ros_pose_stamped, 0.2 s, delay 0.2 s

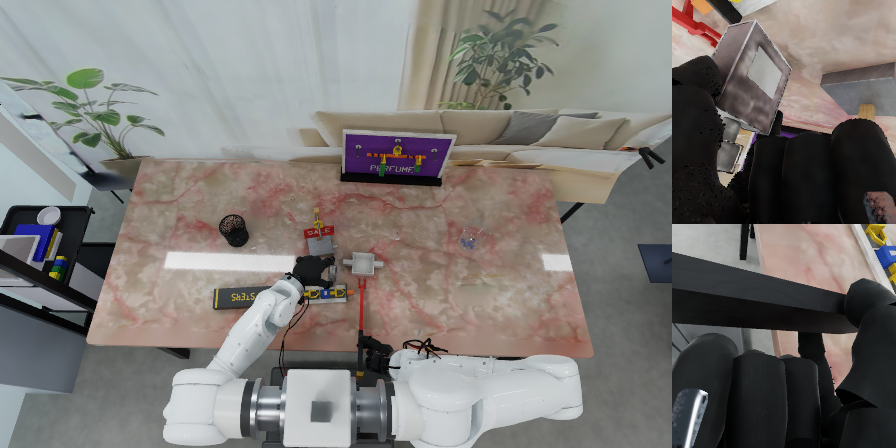R 201 -101 67, 75 65 -14, 23 -6 97, 24, tips 2 -135 190, 11 -162 183, -26 -133 97, -14 -131 88, 7 -125 77. L 405 3 92, -1 -58 -82, 100 -3 0, 48, tips -56 119 195, -43 168 190, -41 124 94, -31 125 85, -12 122 85. Camera -35 -34 1326, 45 1 -89, 2 -100 0
right_pose: {position: {x: 0.2011, y: -0.1005, z: 0.0671}, orientation: {x: 0.380, y: 0.651, z: 0.622, w: 0.211}}
right_gripper: {position: 0.0237}
right_thumb: {thumb_x: 0.0017, thumb_y: -0.1353, thumb_z: 0.1900}
right_index: {index_x: 0.0106, index_y: -0.1620, index_z: 0.1832}
right_middle: {middle_x: -0.0261, middle_y: -0.1331, middle_z: 0.0966}
right_ring: {ring_x: -0.0137, ring_y: -0.1307, ring_z: 0.0878}
right_little: {little_x: 0.0074, little_y: -0.1251, little_z: 0.0770}
left_pose: {position: {x: 0.4047, y: 0.0030, z: 0.0915}, orientation: {x: 0.684, y: 0.664, z: -0.215, w: 0.212}}
left_gripper: {position: 0.0478}
left_thumb: {thumb_x: -0.0557, thumb_y: 0.1188, thumb_z: 0.1950}
left_index: {index_x: -0.0431, index_y: 0.1681, index_z: 0.1901}
left_middle: {middle_x: -0.0407, middle_y: 0.1236, middle_z: 0.0935}
left_ring: {ring_x: -0.0306, ring_y: 0.1254, ring_z: 0.0850}
left_little: {little_x: -0.0120, little_y: 0.1225, little_z: 0.0845}

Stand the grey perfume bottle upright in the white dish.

right_pose: {position: {x: 0.2011, y: -0.1006, z: 0.0670}, orientation: {x: 0.381, y: 0.650, z: 0.623, w: 0.212}}
right_gripper: {position: 0.0000}
right_thumb: {thumb_x: 0.0014, thumb_y: -0.1357, thumb_z: 0.1899}
right_index: {index_x: 0.0104, index_y: -0.1625, index_z: 0.1834}
left_pose: {position: {x: 0.4576, y: -0.0820, z: 0.0843}, orientation: {x: 0.749, y: 0.589, z: -0.233, w: 0.194}}
left_gripper: {position: 0.0001}
left_thumb: {thumb_x: -0.0558, thumb_y: 0.1187, thumb_z: 0.1951}
